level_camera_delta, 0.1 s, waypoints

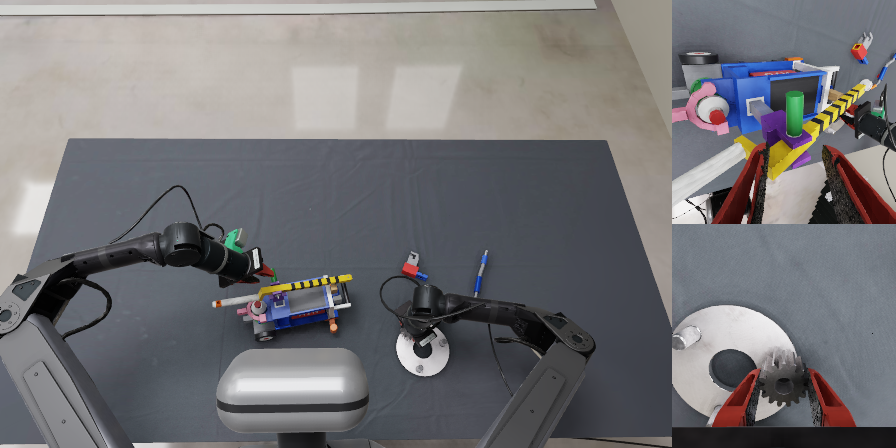R 206 1167 275, 0 100 -1, -56 1 83, 40. L -144 948 339, 51 86 5, 83 -51 20, 35. Camera 1208, 2 89 45, 100 -2 0

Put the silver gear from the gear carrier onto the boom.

R500494500501500500460 L501500500502500500501
